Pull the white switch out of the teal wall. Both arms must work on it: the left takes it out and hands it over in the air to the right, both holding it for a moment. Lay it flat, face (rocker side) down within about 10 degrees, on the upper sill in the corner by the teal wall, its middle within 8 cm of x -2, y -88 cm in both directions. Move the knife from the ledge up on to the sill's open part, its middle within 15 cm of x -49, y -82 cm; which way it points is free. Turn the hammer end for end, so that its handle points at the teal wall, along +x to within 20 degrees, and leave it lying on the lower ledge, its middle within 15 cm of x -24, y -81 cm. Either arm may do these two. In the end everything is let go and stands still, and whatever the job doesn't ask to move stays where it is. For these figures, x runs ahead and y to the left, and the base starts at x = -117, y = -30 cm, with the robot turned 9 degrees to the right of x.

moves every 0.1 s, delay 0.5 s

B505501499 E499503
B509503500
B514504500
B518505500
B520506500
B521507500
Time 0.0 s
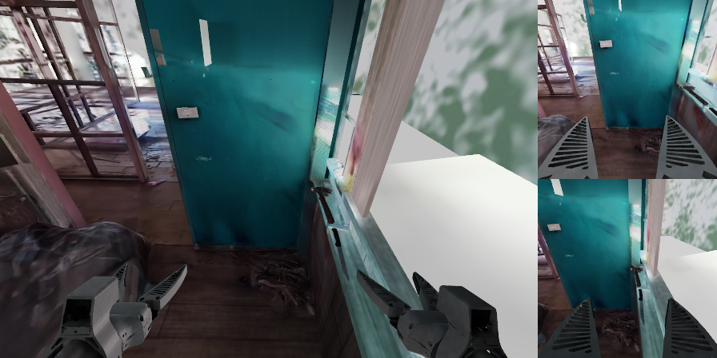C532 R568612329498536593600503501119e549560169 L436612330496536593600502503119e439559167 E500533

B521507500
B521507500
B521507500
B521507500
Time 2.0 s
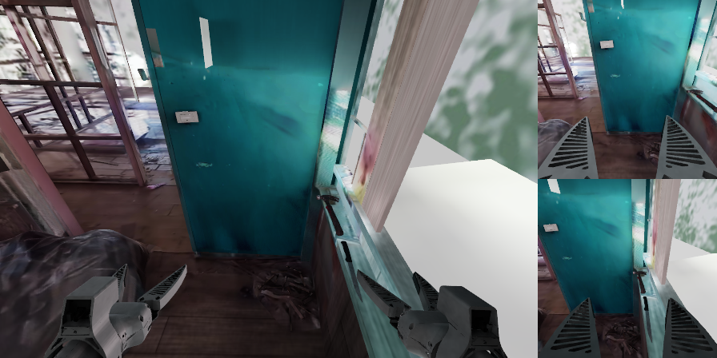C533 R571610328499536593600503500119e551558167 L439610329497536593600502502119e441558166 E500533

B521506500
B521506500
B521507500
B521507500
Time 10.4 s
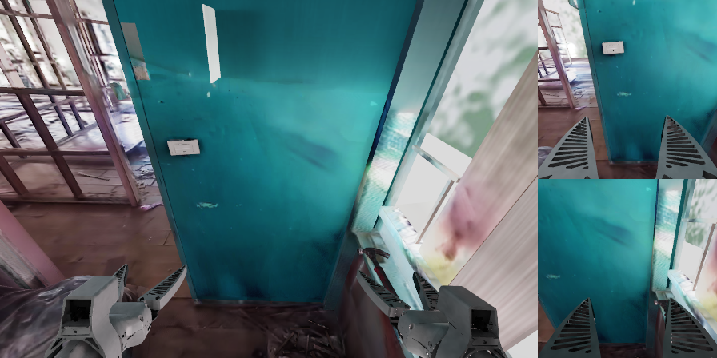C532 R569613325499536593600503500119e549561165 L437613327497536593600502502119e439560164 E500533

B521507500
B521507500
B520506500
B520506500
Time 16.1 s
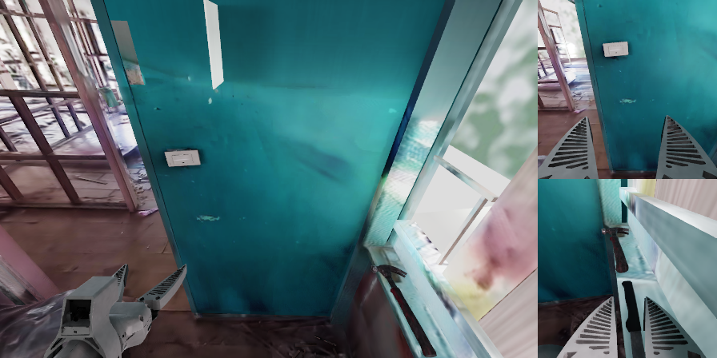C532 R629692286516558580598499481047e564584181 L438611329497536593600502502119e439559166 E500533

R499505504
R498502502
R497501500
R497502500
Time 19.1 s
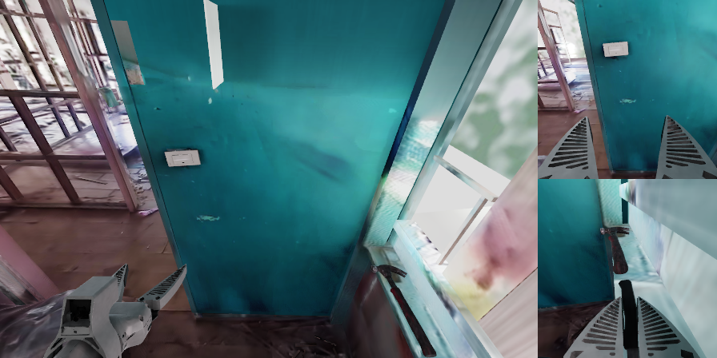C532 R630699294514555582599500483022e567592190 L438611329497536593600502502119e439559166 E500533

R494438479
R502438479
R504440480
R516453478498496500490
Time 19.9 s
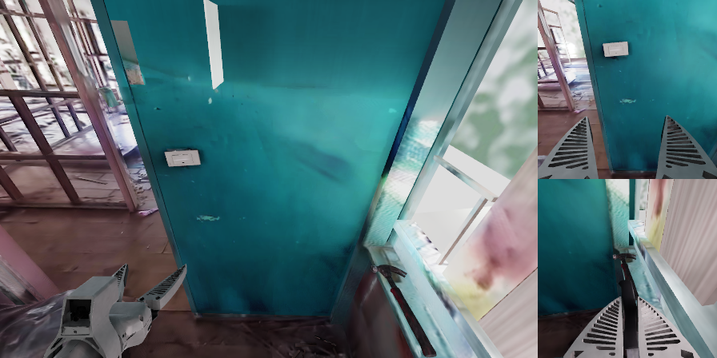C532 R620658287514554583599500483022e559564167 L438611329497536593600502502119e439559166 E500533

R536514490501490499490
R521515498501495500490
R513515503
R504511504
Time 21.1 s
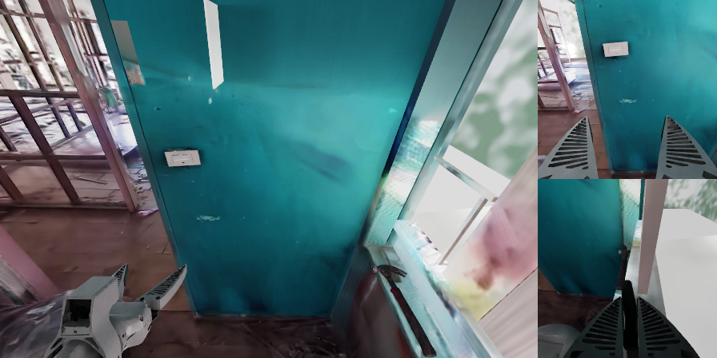C532 R644655272491556582599500510022e583566171 L438611329497536593600502502119e439559166 E500533

R500500500500500500505 L492491535505496482500
R500494499 L490488543506495479500e501554535
R499488498 L490488547506495477500e499554542
R494479495500501502500 L490488548506495477500
R489474494500501504500 L490487548507495477500
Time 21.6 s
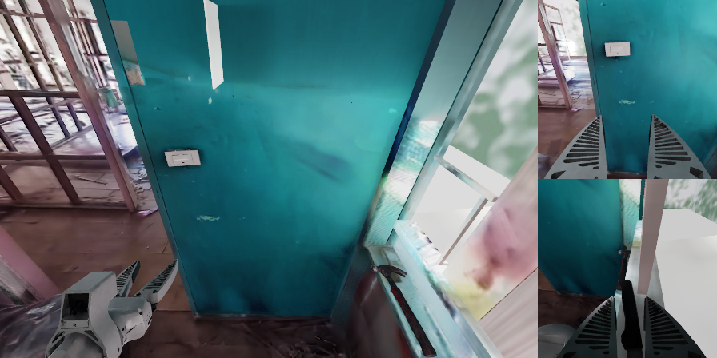C532 R644655272491556582599500510049e583566171 L437611332499535594600495503079e440564168 E500533

R473479499499500509500 L489486548507494476500e504540549
R459487504499499514500 L489487548507494476500e499533549
R447495510499498518500 L489488547506495477500
R440501514499498521500 L489488547506495477500
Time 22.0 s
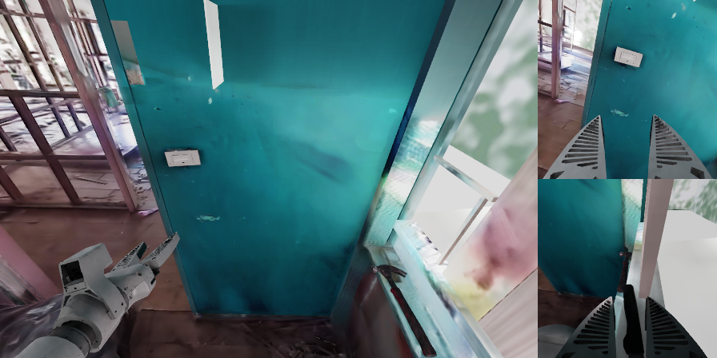C532 R643652273490555583599500511051e583564170 L434607348502529596593464508081e442583181 E500533

R438502517499498522500 L489487547506495476500e501521548
R438502518500497522500 L490487547506495476500e495516545
R438501519500497522500 L488488547506495477500
R438500521500498521500 L489486547507495477500
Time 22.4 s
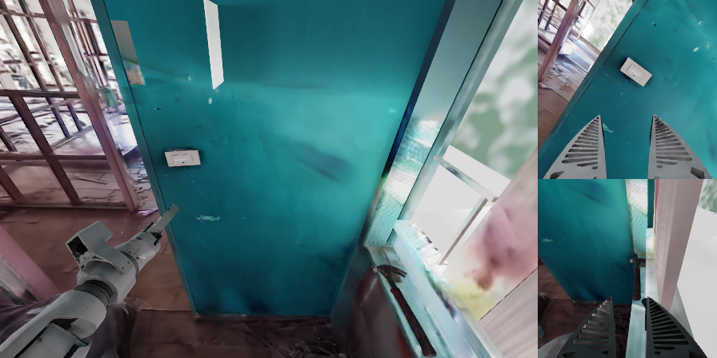C532 R630644275482553583598514512051e581558166 L430603366503520598575435511081e445598200 E500533

R438499521500498521500 L488486547506494476500e500508544
R439499522499498522500 L488487547506494476500e495505542
R439498522498497522500 L487489543505495478500
R439497522496497522500 L489489541505496479500
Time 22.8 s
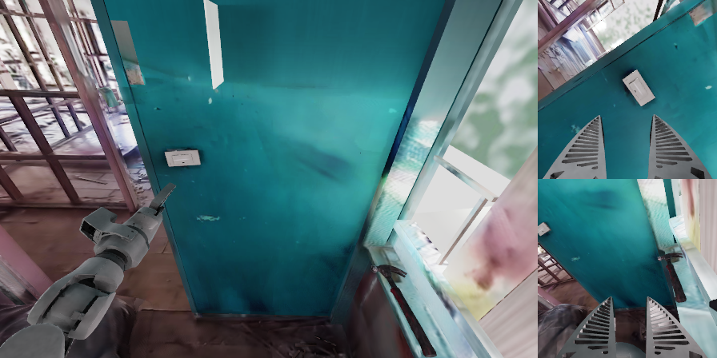C532 R605645282464545582589543515051e581559167 L426599384501512599548413510081e446606218 E500533

R439496522494498521500 L493490532505496484500e495500528
R438495521493498521500 L496493522503497489500e488499517
R438494521493497522500 L494498510501499496500
R439495522494497522500 L497499504
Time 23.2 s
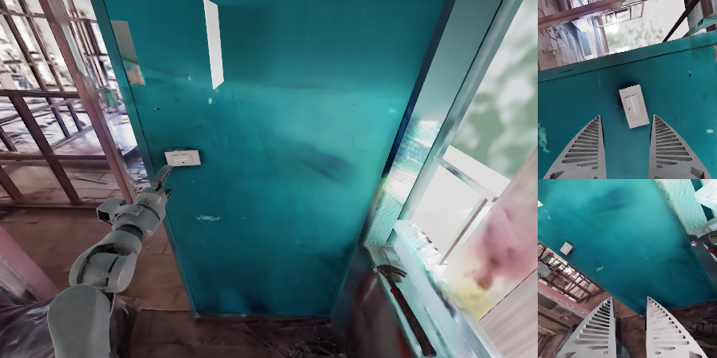C532 R580645290450532580571568517051e581564169 L422595402496504600516401505081e447609235 E500533

R440495522494497521500
R441496522493498521500 Le487499497
R444495521493498520500 Le484499496
R448495520494498519500 L498502499
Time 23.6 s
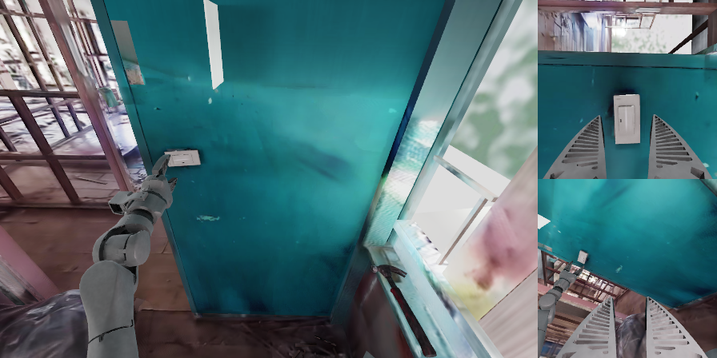C532 R554644298439521576547588513051e580572173 L419592412492500600496400500081e446609245 E500533

R463496516496499514500
R476498512497500509500
R489499506499500505500
R496499502 Le490499498
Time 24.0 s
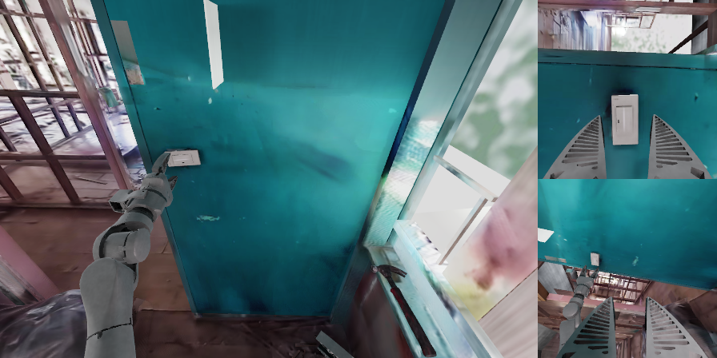C532 R530643306432509572518598505051e576582180 L419591413493500600496400499081e444609246 E500533

Le491499498
R498499499 L498501500
R498499499
hold
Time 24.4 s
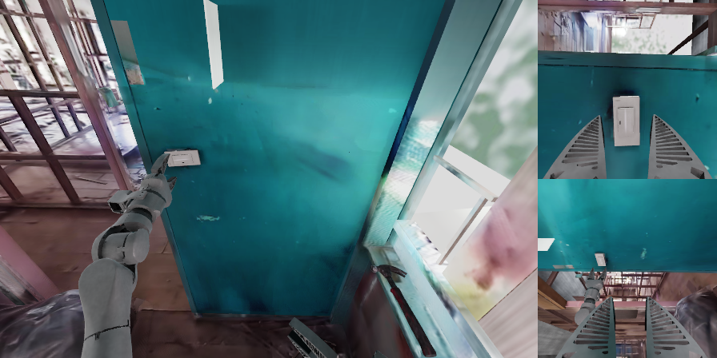C532 R516642311430501571502600501051e571589186 L419592413493500600496400500081e442609245 E500533

hold
hold
hold
hold
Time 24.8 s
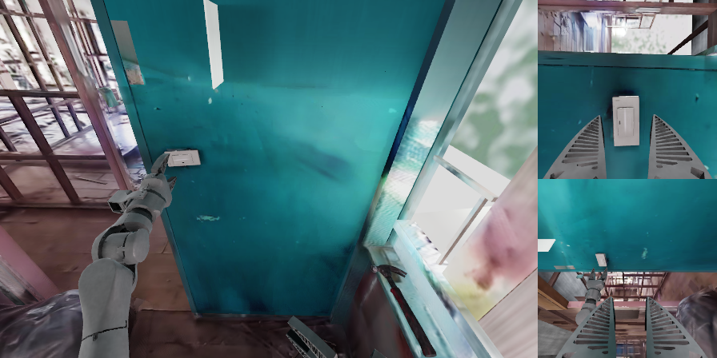C532 R516642312430500571500600501051e570590187 L419592413493500600496400500081e440609244 E500533

hold
L499500507
L499500514
L498498526
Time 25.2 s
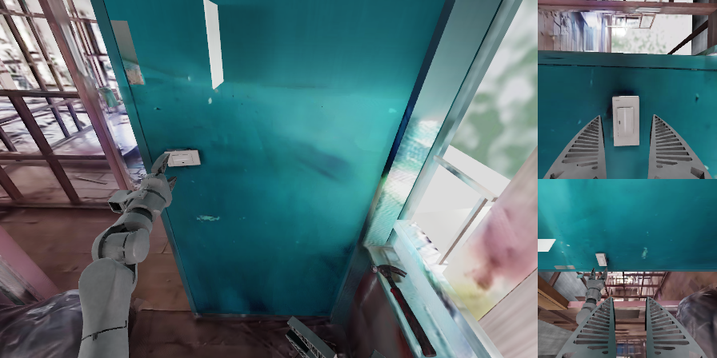C532 R515641311430500571500600501051e570590187 L419591413493500600496400500081e440609245 E500533

L496498535500500499500
L495497534
L496495528
L498496519
L499496512
L499497506
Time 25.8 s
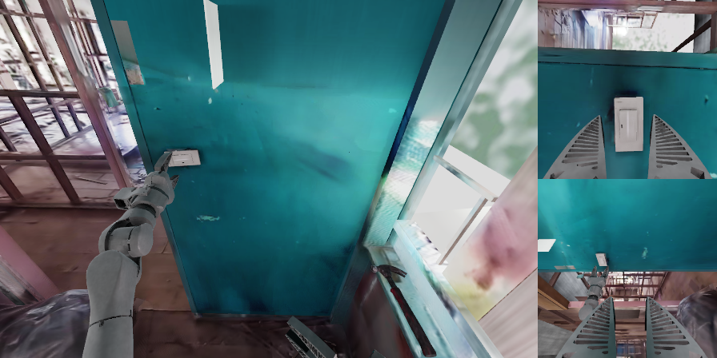C532 R515641311430500571500600501051e570590187 L418593420493501600495400500081e439608250 E500533

L499498502
L499498501
L499498501
hold
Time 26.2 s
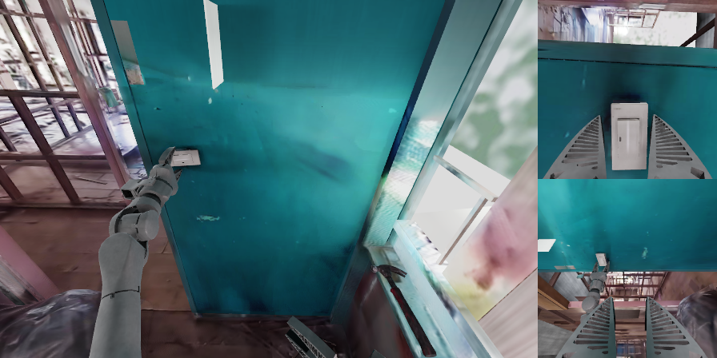C532 R515641311430500571500600501051e570590187 L418593429493501600494400500081e437606260 E500533

hold
hold
hold
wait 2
L500500500500500500460
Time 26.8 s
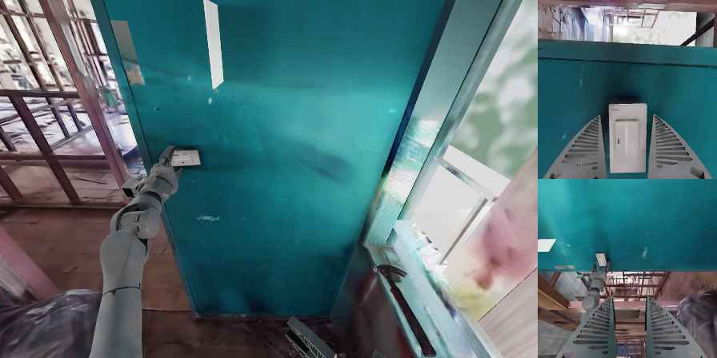C532 R515641311430500571500600501051e570590187 L417592430493500600494400500081e437606261 E500533

L500500500500500500460
L500501500500500500460
L500501500500500500460
L500501500500500500460
L500501500500500500460
hold
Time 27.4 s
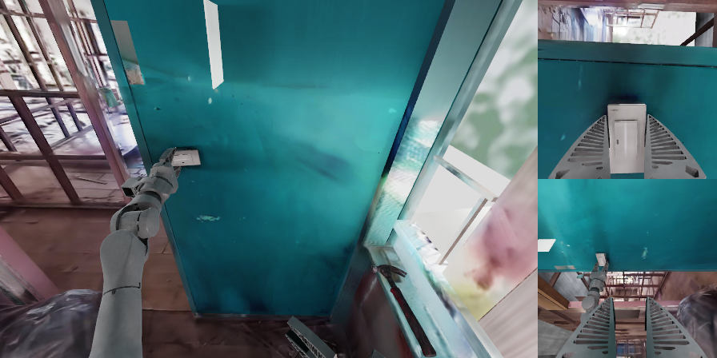C532 R515641311430500571500600501051e570590187 L417592430493500600494400500062e437606261 E500533

hold
hold
hold
L500501497
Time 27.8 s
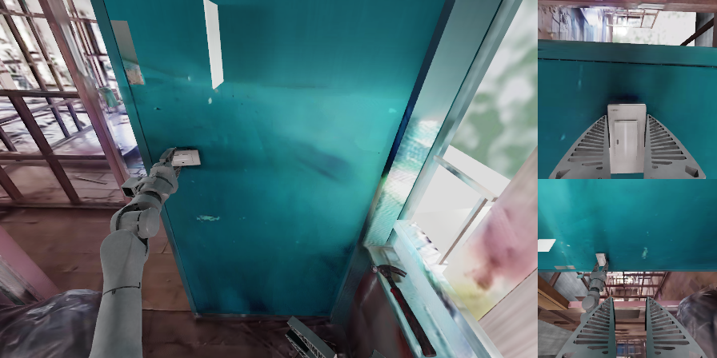C532 R515641311430500571500600501051e570590187 L417592430493500600495400500061e437606260 E500533

L500500495
L500500487
L501501481
L504503470
L506504462500502500490
L517511456500508500490
L525517452500512500490
L536523451500517501490
L543528452500520501490
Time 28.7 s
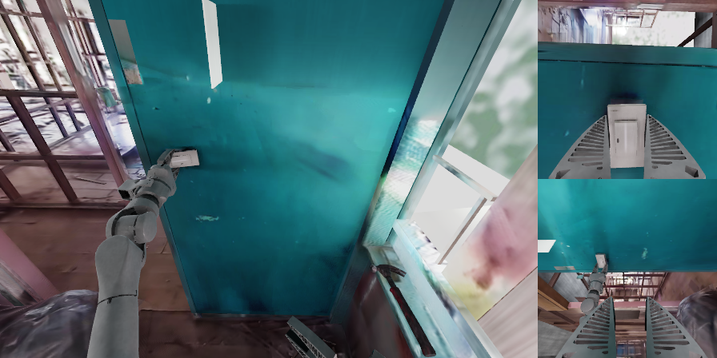C532 R515641311430500571500600500051e570590187 L417592425493500600495400500061e437607255 E500533

L545530452500522501490
L545532452499522501490
L545531452499522501490
L544530452500523501490
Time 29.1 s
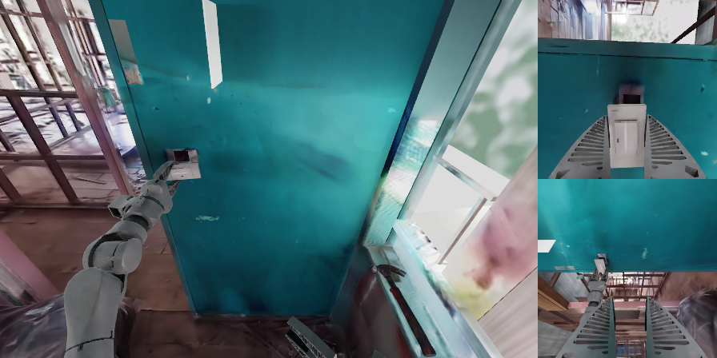C532 R515641311430500571500600500051e570590187 L424596408505500600495400500061e435608239 E500533

L543529453500523501490
L543529453500522501490
L545529452500522501490
L544528452500522500490
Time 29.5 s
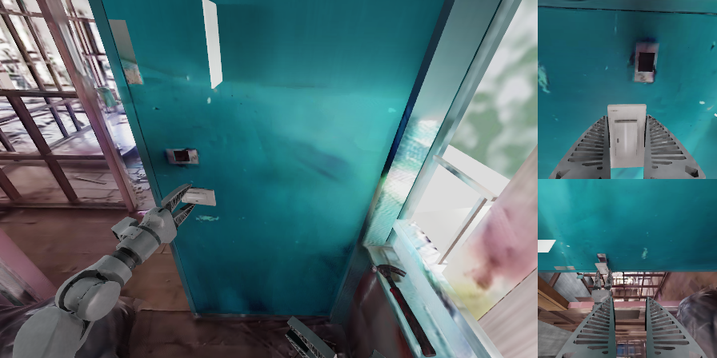C532 R515641311430500571500600500051e570590187 L442607390534499594496400501061e424604227 E500533

L543527453500522500490
L542525455501522501490e472483524
L541524455501522501490e472482530
L536525457501521502490
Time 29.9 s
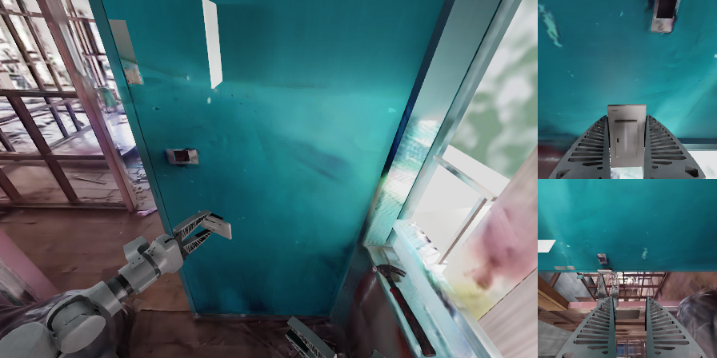C532 R515641311430500571500600500051e570590187 L460618371561499579498400501061e413598225 E500533

L534522461501520501490
L533519464501519500490
L523512476501513500490
L514506487501508500490
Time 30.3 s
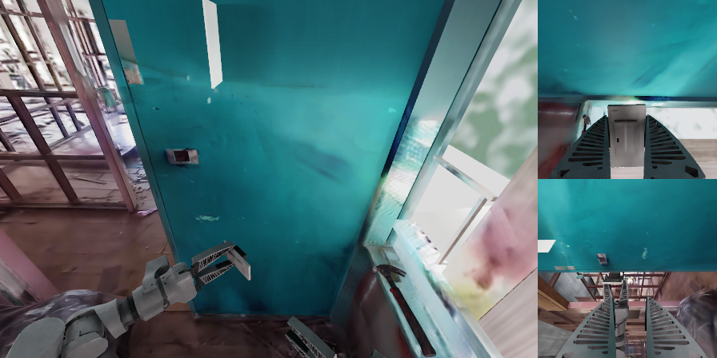C532 R515641311430500571500600500051e570590187 L480630351583499556498400501061e405594233 E500533

L507501495501504500490e496494512
L502498500e495494507
L498497503
L499498501
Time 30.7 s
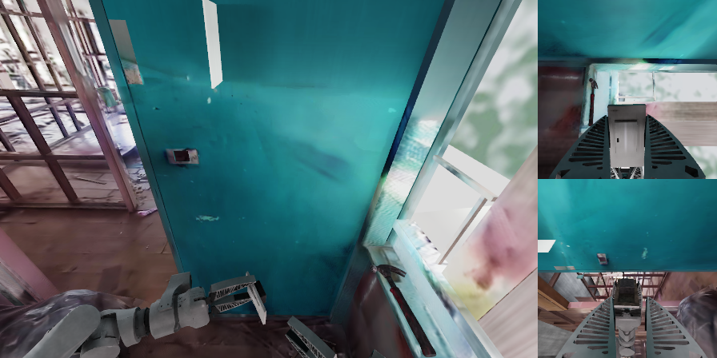C532 R515641311430500571500600500051e570590187 L494641333595500531500400501060e401591245 E500533

L500497501
L501497501
L501498501
hold
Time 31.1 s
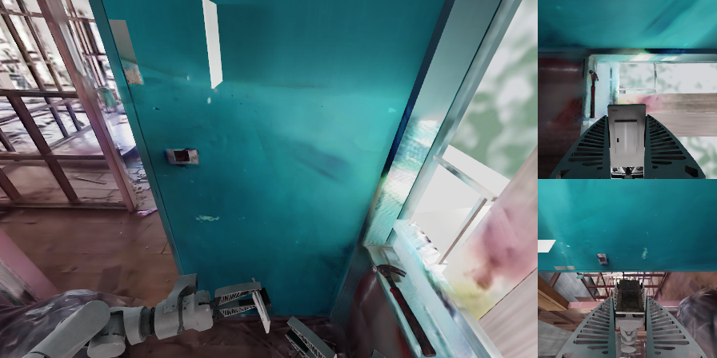C532 R515641311430500571500600500051e570590187 L497642331597501525500400500060e400589249 E500533

hold
hold
hold
R494500509500497500505
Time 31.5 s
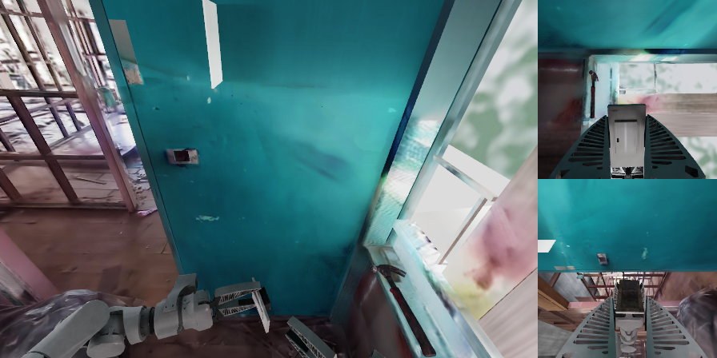C532 R515641311430500571500600500051e570590187 L497642331597500525500400500060e399589249 E500533

R488501518499495500505
R480501531500492501500
R474500537501490501500
R477499533501494500500
R480498525
R484498514
R489499510
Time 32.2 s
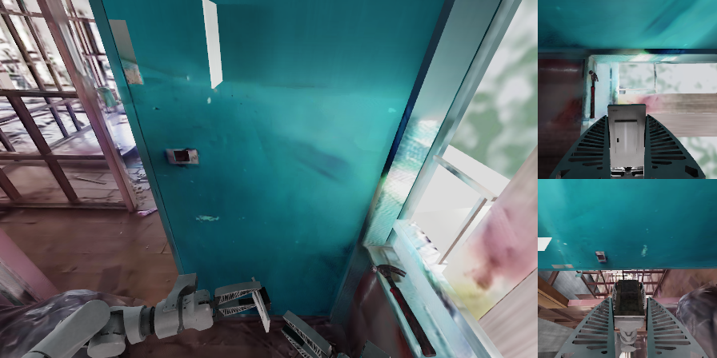C532 R512642315426500568499600499055e571593192 L497642331597500525500400500060e400589250 E500533

R495500505
R499501503
R500502501
R500502501
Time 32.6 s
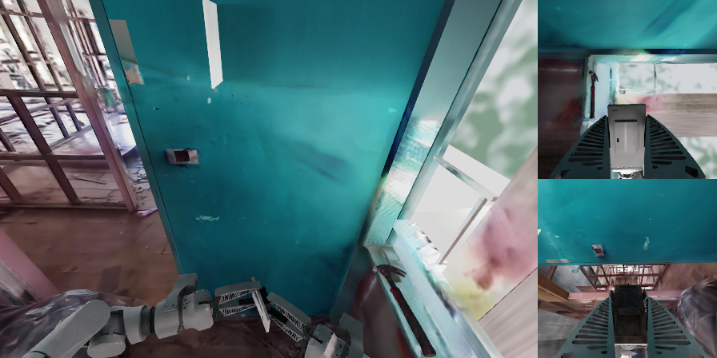C532 R503642326422499562499600499055e570600203 L497642331597500525500400500060e400589250 E500533

R500502501
R501502501
hold
hold
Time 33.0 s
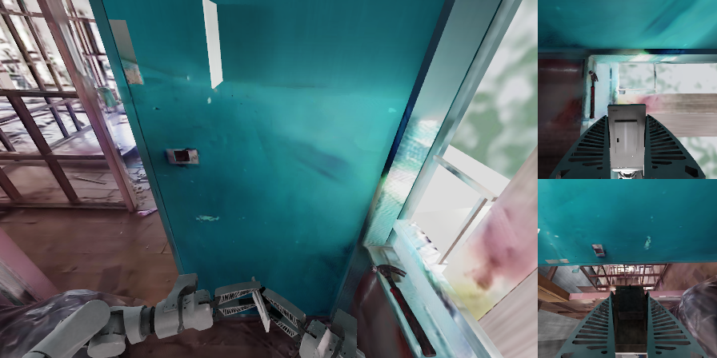C532 R500641327422499562498600500055e569601204 L497642331597500525500400500060e400589250 E500533

hold
R500500500500499500460
R500500500500499500460
R500499499500499500463
R500500499500500500472
R500500499500500500472
R500500499500500500472
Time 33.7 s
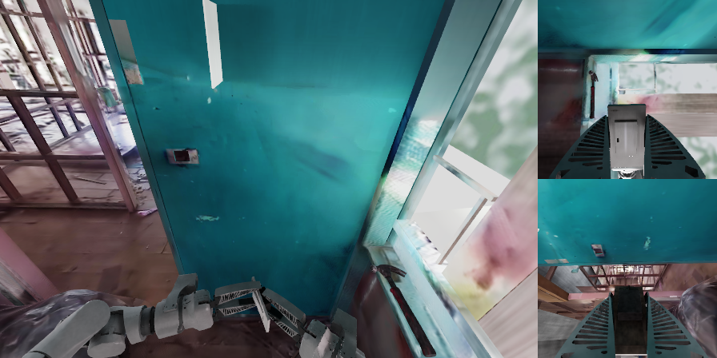C532 R501642328422499562499600500046e569601205 L497642331597500525500400500060e400589250 E500533

hold
hold
hold
hold
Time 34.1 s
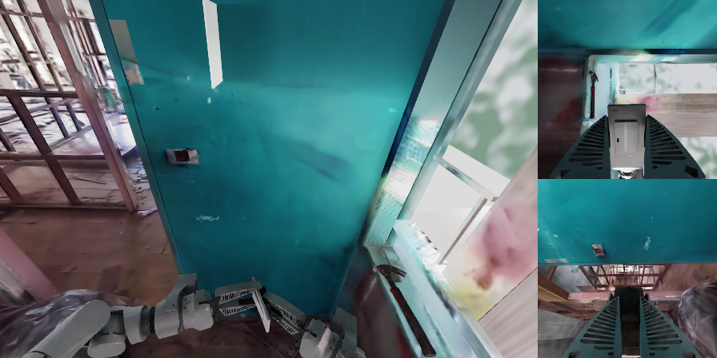C532 R501642328422499562499600500028e569601205 L497642331597500526500400500060e400589250 E500533

hold
hold
L500499500500500500525
L500499500500500500525
L500499500500500500523
L500501499
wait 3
L492501497
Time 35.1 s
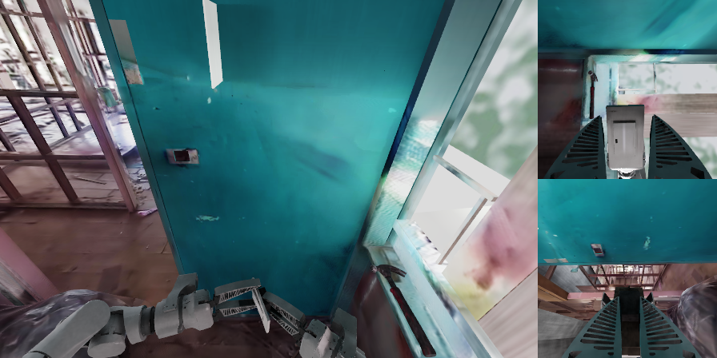C532 R501642328422499562499600500028e569601205 L497641331597500526500400500082e400589250 E500533

L484500495
R507499499 L469503491
R513499498 L458504489
R528502500500502498490 L463505490
R539504503500504495490 L473505492
R545506510500509489490 L486504495e492489504
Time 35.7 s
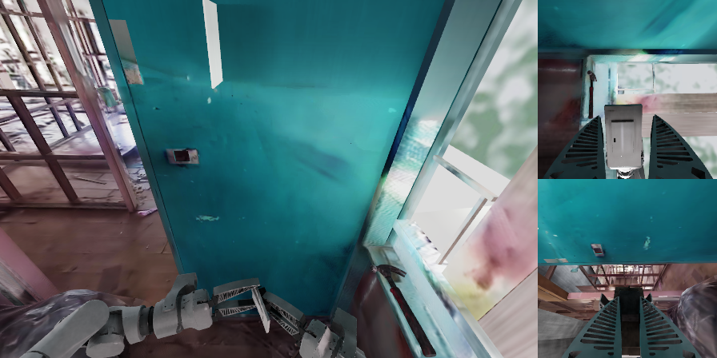C532 R501642328422499562499600500028e569601205 L496640331597499525499400500083e399588250 E500533

R547508515499513485490 L494504498e494492505
R548508520500517483490 L496502502
R548509522500518481490 L498501502
R550509522500518480490
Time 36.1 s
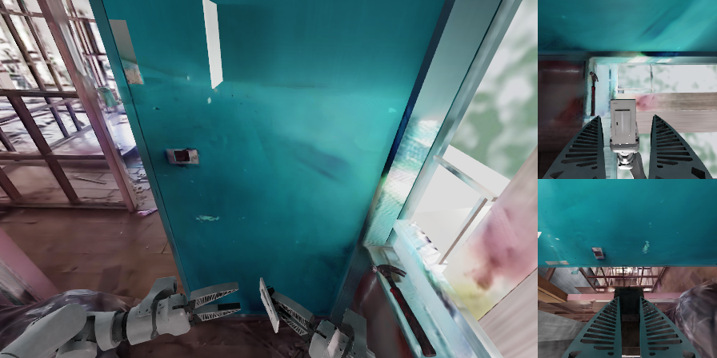C532 R509642328423501564501600500028e571600204 L483640328597499526499400500083e394583250 E500533

R551508523500518481490
R551508523500518481490
R551507524501518481490
R550505524500517481490 Le497495504
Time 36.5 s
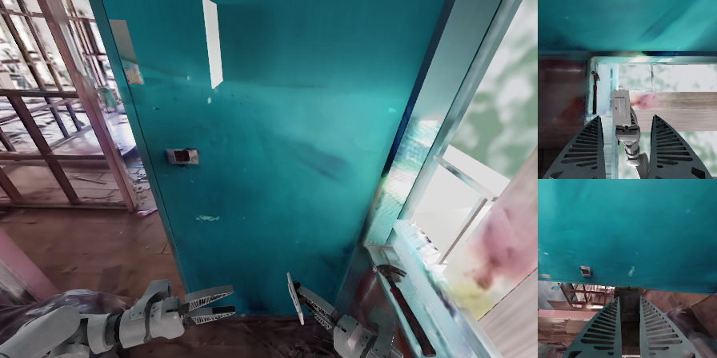C532 R527646335438517577523597498028e569597196 L480641326597500525500400500083e392581251 E500533

R552504524500517481490 Le497495504
R555496528498515482490 L498500501
R558491530496514482490
R561485532495512481490 L501501498
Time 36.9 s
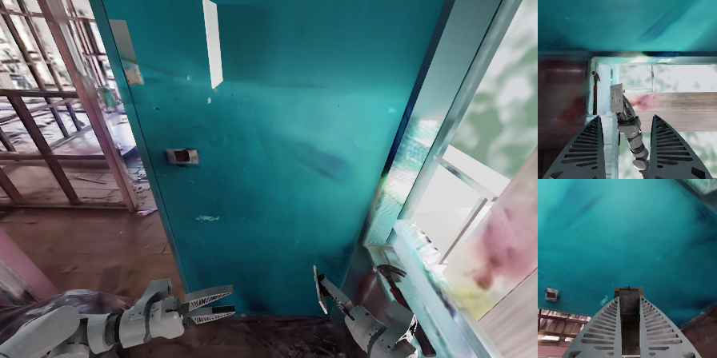C532 R548650344465531588548587488028e561594192 L480641327597500525500400500083e392581251 E500533

R561484532493510482490 L501501498
R562481533492509482490
R562480534492509481490
R563480535492509481490
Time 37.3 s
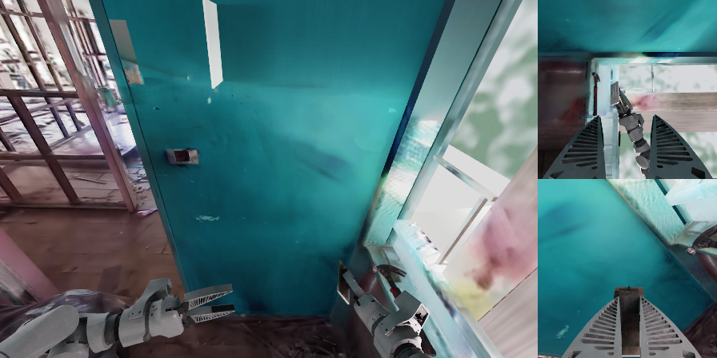C532 R569653352495540591566570472028e554595195 L480641327597500526500400500083e392580252 E500533

R563480534492510481490
R564480534492510481490
R563481534492509481490
R559485536493508483490
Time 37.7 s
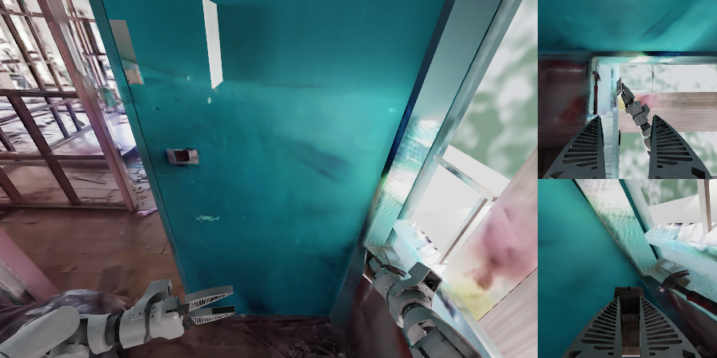C532 R594649363520550584576547454028e557603209 L480642327597500525500400500083e392580252 E500533

R556488537494507486490e510498560 Le497496503
R549497539496504491490e509495555 Le497495503
R542504542499502496490 L498500501
R536510537
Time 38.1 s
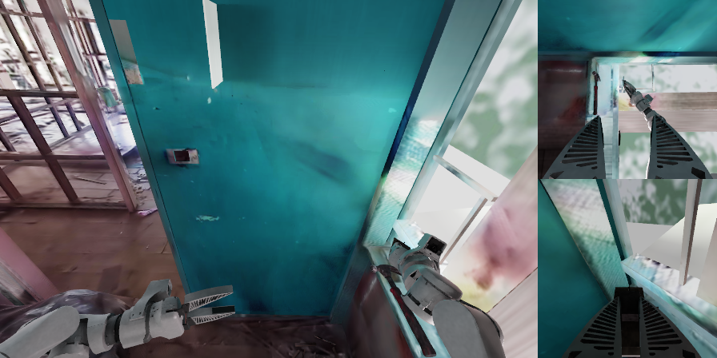C532 R620644374545551573577519439028e562608231 L480642327597500525500400500083e392579252 E500533

R532511532
R522512520
R513510512
R506507506
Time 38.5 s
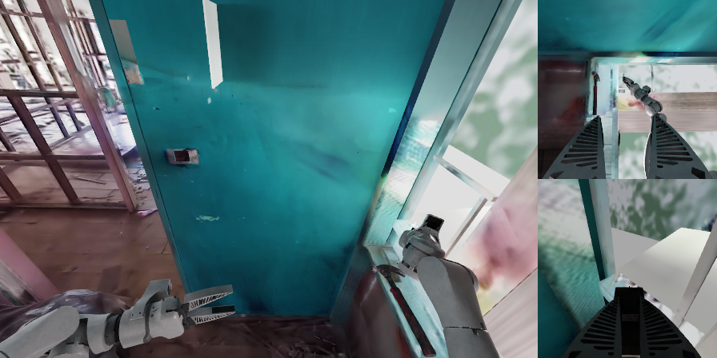C532 R641644387558549565574501433028e567608251 L480641327597500526500400500083e391579253 E500533

R503503504
R502499503
R501499502
R500499502
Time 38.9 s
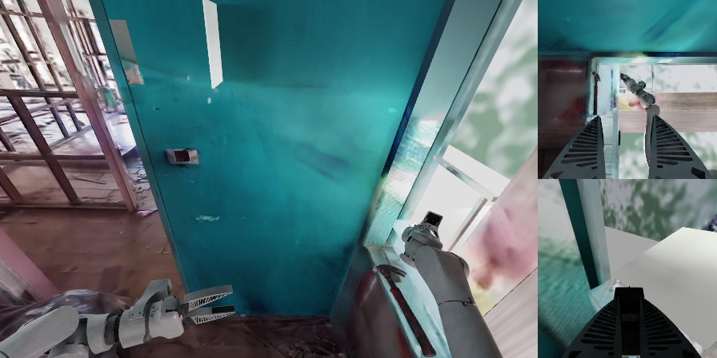C532 R651651397559549564573500432028e571606262 L480641327597500526500400500083e391579253 E500533

R500499502
R500499502
hold
hold
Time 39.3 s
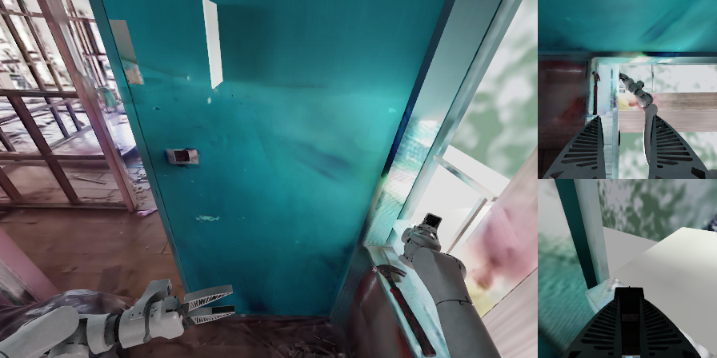C532 R652652397559548565573501432028e571605263 L480641327597500526500400500083e391578253 E500533

hold
R500499501500500500529
R500499501500500500529
R500499501500500500526
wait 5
